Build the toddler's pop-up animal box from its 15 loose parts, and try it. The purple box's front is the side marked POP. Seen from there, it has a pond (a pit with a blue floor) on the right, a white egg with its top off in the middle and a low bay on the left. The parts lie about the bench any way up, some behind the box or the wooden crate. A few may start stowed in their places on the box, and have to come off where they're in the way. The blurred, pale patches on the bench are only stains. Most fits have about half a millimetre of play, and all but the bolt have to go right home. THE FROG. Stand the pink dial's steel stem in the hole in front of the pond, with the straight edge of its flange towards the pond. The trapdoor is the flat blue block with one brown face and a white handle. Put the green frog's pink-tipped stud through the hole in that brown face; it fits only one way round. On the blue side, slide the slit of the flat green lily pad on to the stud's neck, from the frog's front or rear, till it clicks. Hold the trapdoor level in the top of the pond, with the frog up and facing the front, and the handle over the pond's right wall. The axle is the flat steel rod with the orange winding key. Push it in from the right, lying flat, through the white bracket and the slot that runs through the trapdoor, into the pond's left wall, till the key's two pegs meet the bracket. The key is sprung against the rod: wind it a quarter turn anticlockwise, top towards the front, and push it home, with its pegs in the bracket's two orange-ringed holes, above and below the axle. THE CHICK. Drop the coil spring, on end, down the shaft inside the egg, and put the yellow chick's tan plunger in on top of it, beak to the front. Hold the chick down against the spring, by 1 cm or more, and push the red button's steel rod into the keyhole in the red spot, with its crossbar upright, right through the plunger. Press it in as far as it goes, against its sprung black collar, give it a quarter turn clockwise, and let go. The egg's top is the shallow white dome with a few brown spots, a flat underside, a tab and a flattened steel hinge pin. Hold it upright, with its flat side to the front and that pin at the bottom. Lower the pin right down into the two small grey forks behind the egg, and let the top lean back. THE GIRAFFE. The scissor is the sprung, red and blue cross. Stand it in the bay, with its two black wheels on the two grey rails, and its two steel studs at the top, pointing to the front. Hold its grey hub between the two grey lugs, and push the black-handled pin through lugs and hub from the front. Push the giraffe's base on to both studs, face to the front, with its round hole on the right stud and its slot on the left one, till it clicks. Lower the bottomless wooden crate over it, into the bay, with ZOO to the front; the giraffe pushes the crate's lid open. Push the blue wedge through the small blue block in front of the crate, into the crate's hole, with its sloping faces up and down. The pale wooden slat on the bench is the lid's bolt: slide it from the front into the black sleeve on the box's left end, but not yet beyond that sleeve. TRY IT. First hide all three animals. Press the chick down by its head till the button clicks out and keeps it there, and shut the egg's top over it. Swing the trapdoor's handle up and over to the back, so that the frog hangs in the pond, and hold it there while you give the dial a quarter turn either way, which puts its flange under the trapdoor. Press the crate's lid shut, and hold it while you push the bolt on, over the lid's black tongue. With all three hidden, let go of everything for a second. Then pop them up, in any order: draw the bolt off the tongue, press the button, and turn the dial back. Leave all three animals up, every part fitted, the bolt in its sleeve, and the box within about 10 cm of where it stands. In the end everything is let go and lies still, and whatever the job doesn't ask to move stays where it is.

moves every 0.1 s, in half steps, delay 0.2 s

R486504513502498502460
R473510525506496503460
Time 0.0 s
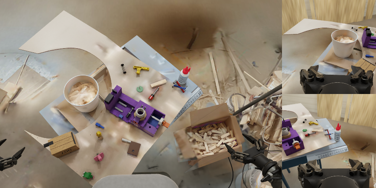C564 R589729314466557574590498543090e592696170 L368726308529556578594501465089e372698168

R442518552511490505460e529488525
R419524571515486510476e546488541
R401538575513482512488
R396536583515482510500
R396526587509488507500
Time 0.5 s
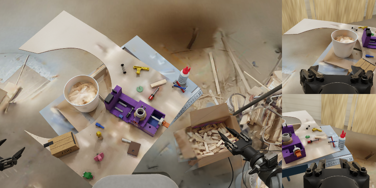C564 R578733326459548577588498548038e598695177 L368726308529556578594501465089e372698168

R396520587502494504500
R388508586496498502500
R384504583490502499500
R382500585488502497500
R380498585487502494500
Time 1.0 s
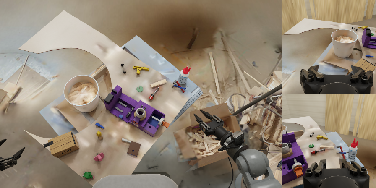C564 R558739347455544578587500550036e612698197 L368726308529556578594501465089e372698168

R382500583487502494500
R382500583487500492500
R386506584485502490500
R386506586487502490500
R384508585487502490500e409424683
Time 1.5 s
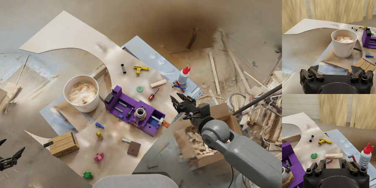C564 R530739371464555575591506540036e620675250 L368726308529556578594501465089e372698168

R386506586487504492500e397450661
R386512582489504495500
R390522580491504495500
R395546573493502495500
R398564567496502496500
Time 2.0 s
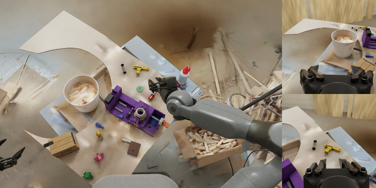C564 R506741393472565570594506533036e597659292 L368726308529556578594501465089e372698168

R405584558496502496500
R405590554496500496500
R410588550498500496500
R412584548498502496500
R432564534
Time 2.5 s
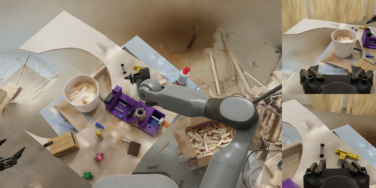C564 R484758410476568569595503530036e571665313 L368726308529556578594501465089e372698168

R449542520e448546518
R475520509e477528507
R490510501
hold
hold
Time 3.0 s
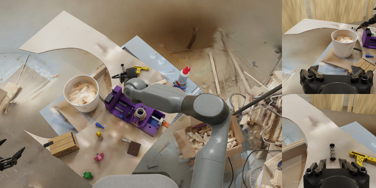C564 R472769417478569569596502529036e556675320 L368726308529556578594501465089e372698168

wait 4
R499510506
R498520514
R498530520500500498500
R497536524
R498528518
R499518510
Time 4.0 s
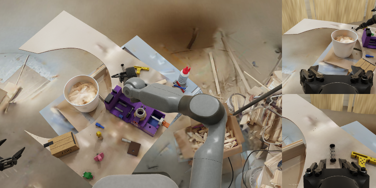C564 R471773420478569569596502529036e553677320 L368726308529556578594501465089e372698168

R500508504500500498464e500518500
R502506500500500498464e504514498
R500502500500500500477
R504502500500500500485
R504502500500500500485
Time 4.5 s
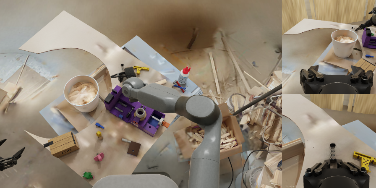C564 R470776422478569569596501529017e551681321 L368726308529556578594501465089e372698168

R504502500500500500485
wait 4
R500488500
R500476500
R500442502506498497490
R500408504517496496490
R498380504531492489490
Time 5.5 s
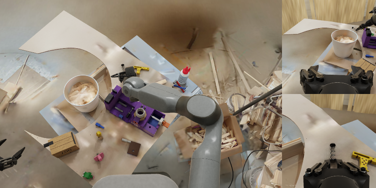C564 R471774422479569569596500529017e552679320 L368726308529556578594501465089e372698168

R500370500542488483490e531458489
R497366494546486481490e532460488
R499366492548486483490
R499364492551486480490
R503368492551486478490
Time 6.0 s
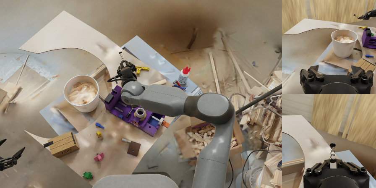C564 R471744422479545587591477534017e558669318 L368726308529556578594501465089e372698168

R499366492551484480490
R503366494551486480490e520466486
R508386481555484476490e524480487
R514408467559482477490
R527452443564480471490
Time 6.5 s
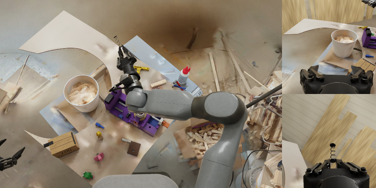C564 R470710420471505596579445527017e562659315 L368726308529556578594501465089e372698168

R533478425568478468490
R536506414569474464490
R536512412571474464490e545556493
R542514414571476462490e558560486
R553512420571478464490
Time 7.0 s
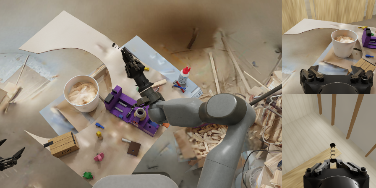C564 R474697400445459573556417496017e567660314 L368726308529556578594501465089e372698168

R547508419569476460490
R540506416568476453490e552492470
R540496416568476449490e565474457
R549486421570478452490
R543490426568478449490
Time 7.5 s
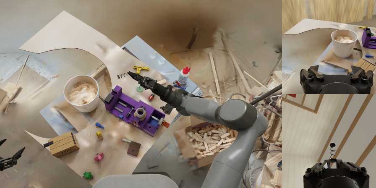C564 R482701374413456523530417453017e578664309 L368726308529556578594501465089e372698168

R534498427566478447490e540426446
R526518447565482443490e539430442
R522528468563488445490
R512550481557490440490
R505566489556492436490
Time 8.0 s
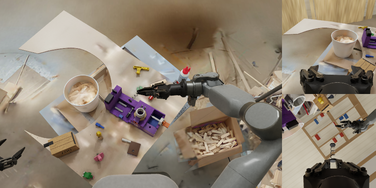C564 R489706355401497490510444418017e587650299 L368726308529556578594501465089e372698168

R501570490554492436490e459398457
R500570486552492435490e445398453
R497560488542492450490
R496552485531492461490
R499538490516496480490
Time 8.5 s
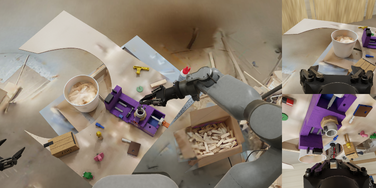C564 R492728352420560500496494400017e578626289 L368726308529556578594501465089e372698168

R495520491505496493490
R500510500
hold
hold
hold
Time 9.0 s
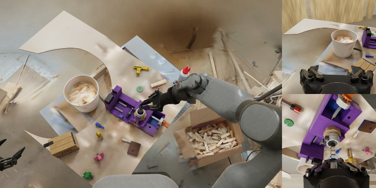C564 R492735351428570504499504400017e571619288 L368726308529556578594501465089e372698168

R500504502
R500508500
R498520498502500502490
R498528498
R501536494
R500534498500500502490
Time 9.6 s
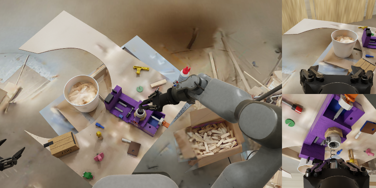C564 R492737351428570505499506400017e570620288 L368726308529556578594501465089e372698168

R500530498e519526512
R502524498e523524509
R498516500
R498514502
R498510502
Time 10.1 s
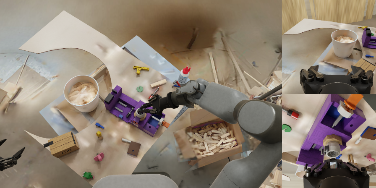C564 R492745351428569505499506400017e573625292 L368726308529556578594501465089e372698168

R498506502
Re512510501
Re512508499
R498496502
hold
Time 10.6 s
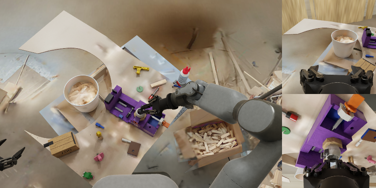C564 R492748351428569505499506400017e574627293 L368726308529556578594501465089e372698168

hold
hold
R498500500500500502514
R498500500500500502511
R500500500500500500508
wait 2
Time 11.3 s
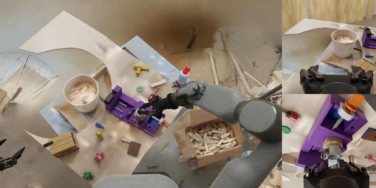C564 R492748351427568505498506400026e575628293 L368726308529556578594501465089e372698168

hold
hold
R506494499 L516506504500504500460
R510486499 L529510507500506500460
R530470499501502506500 L561522515502514500460e486466502
